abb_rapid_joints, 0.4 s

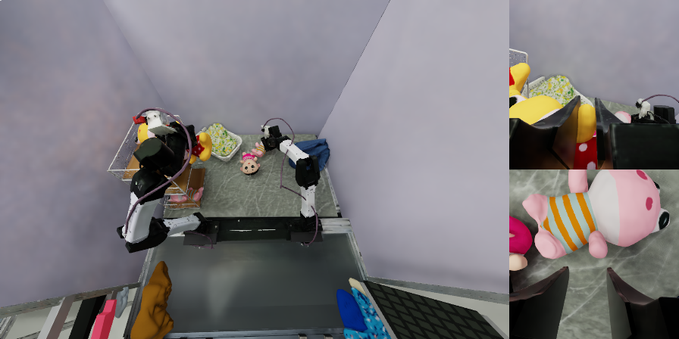R joints 21 122 103 -28 -2 -8, 517 -110 130, 62 27 -74, 46 -88 7, 40. L joints -44 62 109 -39 -46 -12, 241 234 580, 100 3 9, 1 -95 30, 17. Camera -174 10 971, 52 -2 -86, -2 -100 1
T_ROB_R: MoveAbsJ [20.5,122.0,102.9,-28.0,-1.6,-7.8], vmax, fine, tool0;
T_ROB_R: g_MoveTo 40.1;
T_ROB_L: MoveAbsJ [-44.4,62.2,108.5,-39.5,-45.6,-12.5], vmax, fine, tool0;
T_ROB_L: g_MoveTo 17.0;

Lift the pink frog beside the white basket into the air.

T_ROB_R: MoveAbsJ [19.9,123.8,102.1,-27.6,-1.7,-8.9], vmax, fine, tool0;
T_ROB_R: g_MoveTo 39.3;
T_ROB_L: MoveAbsJ [-43.7,61.7,109.3,-36.4,-46.5,-12.5], vmax, fine, tool0;
T_ROB_L: g_MoveTo 0.0;
